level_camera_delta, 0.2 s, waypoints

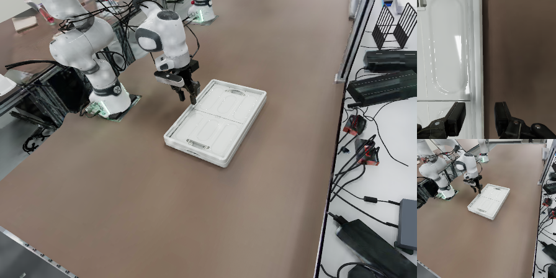R -168 661 819, 0 100 0, -87 0 48, 38. Camera 744, -9 75 66, 99 12 0

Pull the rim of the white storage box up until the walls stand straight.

R502511501499500500501
